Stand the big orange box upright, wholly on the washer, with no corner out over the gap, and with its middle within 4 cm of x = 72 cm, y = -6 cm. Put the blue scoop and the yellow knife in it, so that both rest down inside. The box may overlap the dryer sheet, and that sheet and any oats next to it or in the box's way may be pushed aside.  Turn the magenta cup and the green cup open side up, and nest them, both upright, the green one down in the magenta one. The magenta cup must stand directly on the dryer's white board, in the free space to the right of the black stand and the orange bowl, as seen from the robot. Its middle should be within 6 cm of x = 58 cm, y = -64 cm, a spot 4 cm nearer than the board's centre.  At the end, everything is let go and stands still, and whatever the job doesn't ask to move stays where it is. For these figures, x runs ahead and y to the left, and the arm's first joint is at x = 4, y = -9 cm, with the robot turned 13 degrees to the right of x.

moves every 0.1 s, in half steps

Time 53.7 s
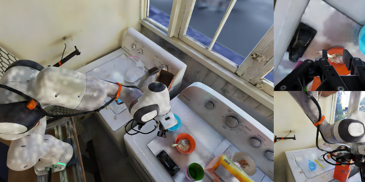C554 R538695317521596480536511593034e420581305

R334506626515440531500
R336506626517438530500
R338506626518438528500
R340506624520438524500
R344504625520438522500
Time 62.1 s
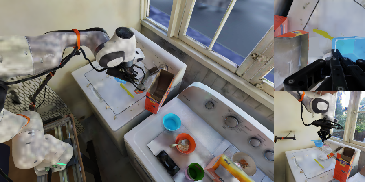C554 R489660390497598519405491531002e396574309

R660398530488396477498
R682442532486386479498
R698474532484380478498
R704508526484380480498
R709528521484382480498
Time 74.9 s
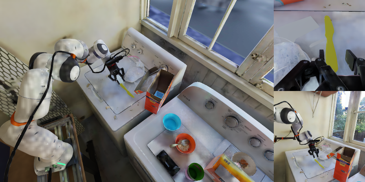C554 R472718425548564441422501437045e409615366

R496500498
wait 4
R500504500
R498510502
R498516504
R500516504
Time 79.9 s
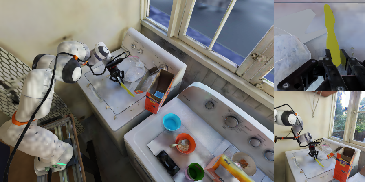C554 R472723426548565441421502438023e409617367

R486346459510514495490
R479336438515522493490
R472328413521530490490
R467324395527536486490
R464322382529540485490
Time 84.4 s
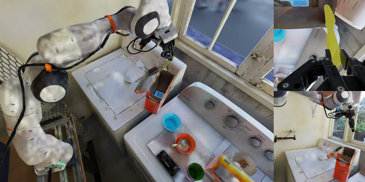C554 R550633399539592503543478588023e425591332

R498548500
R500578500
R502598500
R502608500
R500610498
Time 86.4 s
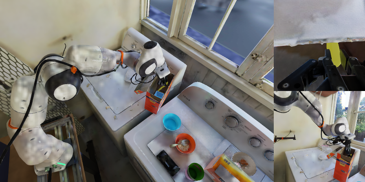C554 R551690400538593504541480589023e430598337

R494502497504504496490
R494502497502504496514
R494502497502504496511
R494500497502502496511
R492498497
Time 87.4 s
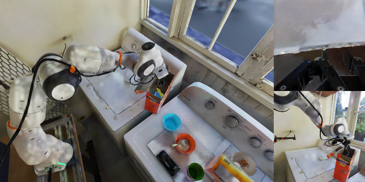C554 R551690400540592505542477588035e428597336

R502500496
hold
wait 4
R500474500
R500446500
R498400500
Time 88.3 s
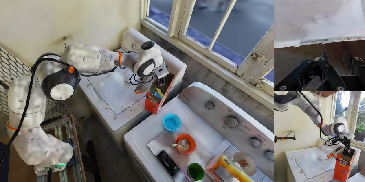C554 R551687399540591505542477588035e427595336

R496362498
R494356497
R494368495496496504500
R497410494491484507506
R499450492489472509506
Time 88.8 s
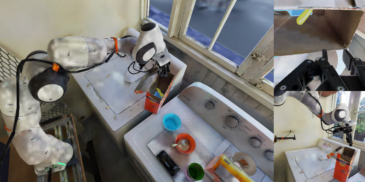C554 R550663398540592505540478589037e424590331

R505486486483450515506
R508508481478432520500
R510518479476412526500
R514520479473400528500
R516524481477392528500
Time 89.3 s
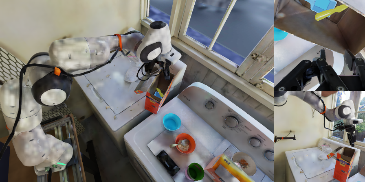C554 R549663391527596503497498600041e427592329

R517524485481388528500
R519526486487384531500
R521524486491382531500
R523522488498390528500
R523520492502400526500
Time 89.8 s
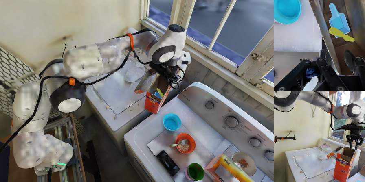C554 R549667384507600502434503575041e438600328

R520516500504422520500
R520512506507438517500
R517508512509458513500
R515506513509470509500
R513504513509482507500
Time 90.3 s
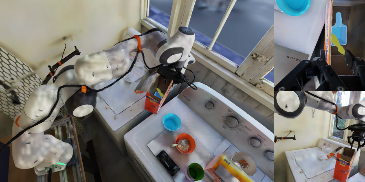C554 R551669383498600501414498551041e445608329

R511502511510488505500
R507500511510492505500
R507500509510494505500
R507500507508496505500
R507496507506498503500
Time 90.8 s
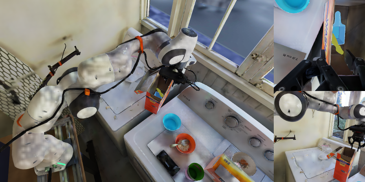C554 R551670383496600503412494548041e447611329

R505496507
R503496506
R500496504
hold
hold
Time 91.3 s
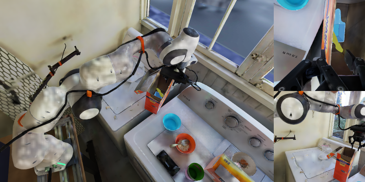C554 R552669384496600505412494547041e448613329

hold
hold
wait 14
R498516500
R498536500
R498560502500502498500
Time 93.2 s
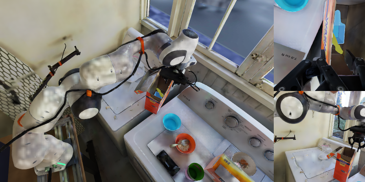C554 R552672384495600504412493548041e448613329

R500574502
R498570502500504496500
R496560502
R496538502
R498522502
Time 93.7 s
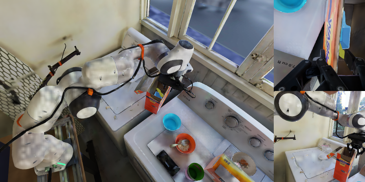C554 R551685384495600504413494549041e447611328

R500508502
R502500504
R503498506502500496460
R505496507502500496460
R505498507502500496462
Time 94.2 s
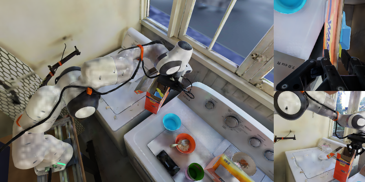C554 R551685384496600504413494549024e446610328

R503500506502500498472
R502500504502500498482
R502500504502500500491
hold
hold
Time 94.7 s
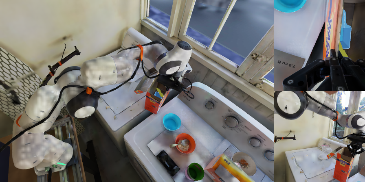C554 R551685384496600504413495549004e446609328

hold
hold
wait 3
R502478500
R502456500
R481444510500508500496
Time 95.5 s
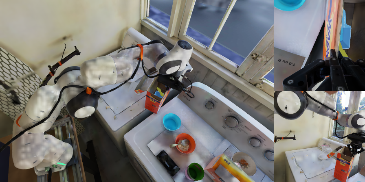C554 R552683385497600506413495550004e445608328

R458438516500516502496
R419450531499526506496
R388466538499536510496
R372482541499540510496
R370492537501540508496
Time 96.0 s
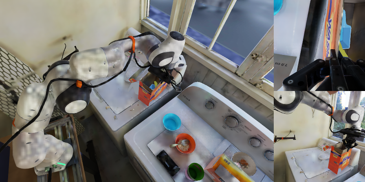C554 R539677394495600508424491565004e438601329

R392508522499534506496
R411520510500526504496
R442534495500518502496
R467542489500510502496
R481536486
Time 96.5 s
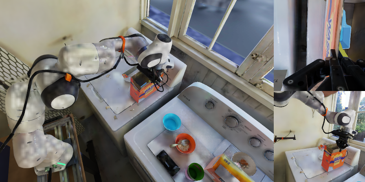C554 R527682397494599509434489574004e431594328

R491526489
R495508491
R497498494
R498496496
R496496496
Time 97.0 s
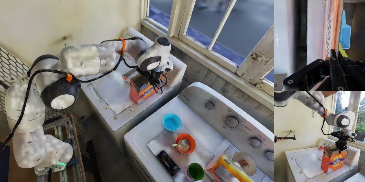C554 R526685397493599509435488575004e431593328

R496494496498500498536
R496494496498500498536
R498496496498500498534
R496498496498500498525
R498500496498500500516
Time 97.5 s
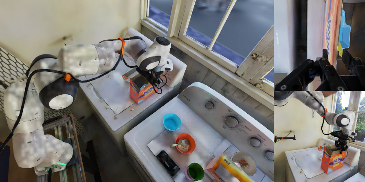C554 R526684396494599510435489575037e430593327

R498502496498500500507
hold
hold
hold
hold
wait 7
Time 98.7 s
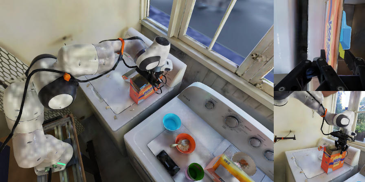C554 R526684396494599509435489575040e430592327

R502476500
R504452498
R499418490
R493392483
R469384465500500502540
R448386453500500502540
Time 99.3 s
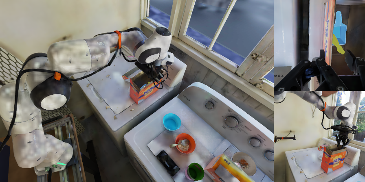C554 R525669394496599510435490575047e426589325

R435404446498500504540
R427424443498500504537
R434448452498498504528
R445466461500498504519
R458482470500498504510
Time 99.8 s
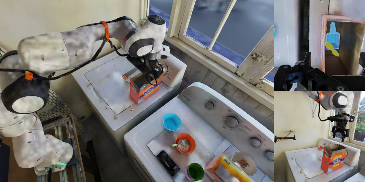C554 R516655387496599509435490575088e416581318

R470492477
R479500484
R485502489
R491502491
R493502493
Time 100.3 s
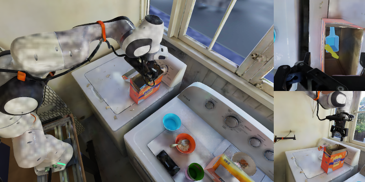C554 R514654385495599509435490575089e414580317

R492500495
R492500495
R494500495
R494498497
R496498500
hold
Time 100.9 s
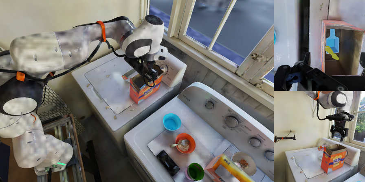C554 R513654384495599509435490575089e414580316

hold
R498500504
hold
hold
hold
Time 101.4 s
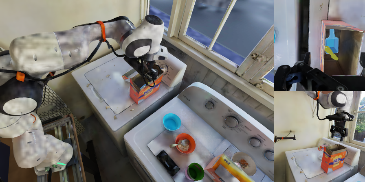C554 R513654384494599509434490575089e414580316

hold
hold
hold
hold
hold
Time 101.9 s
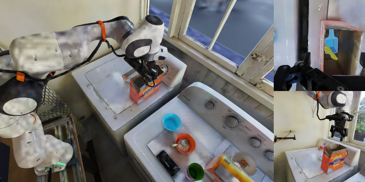C554 R513654384494599509434489575089e414580316

hold
hold
hold
hold
hold
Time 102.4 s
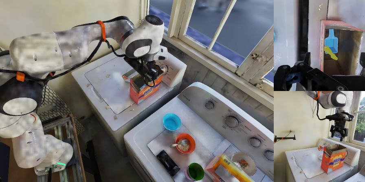C554 R513654384494599509434489575089e414580316

hold
hold
hold
hold
hold
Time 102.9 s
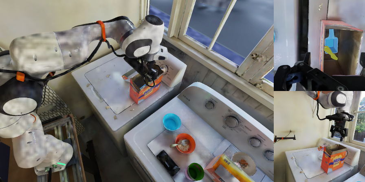C554 R513654384494599509434489575089e414580316

done
